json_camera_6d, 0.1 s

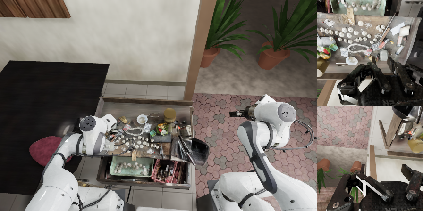R 444 43 950, -3 5 100, -100 8 -4, 88. L -296 169 1058, 1 27 96, -100 -2 1, 35. Camera 1240, -2 -54 -84
{"right": {"position": [0.444, 0.043, 0.950], "rotation": [0.077, 0.996, -0.050, -0.996, 0.075, -0.039], "gripper": 0.088}, "left": {"position": [-0.296, 0.169, 1.058], "rotation": [-0.020, 0.964, -0.267, -1.000, -0.017, 0.014], "gripper": 0.035}}

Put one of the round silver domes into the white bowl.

{"right": {"position": [0.444, 0.043, 0.950], "rotation": [0.077, 0.996, -0.050, -0.996, 0.075, -0.039], "gripper": 0.088}, "left": {"position": [-0.271, 0.178, 1.085], "rotation": [-0.039, 0.951, -0.307, -0.999, -0.033, 0.024], "gripper": 0.035}}
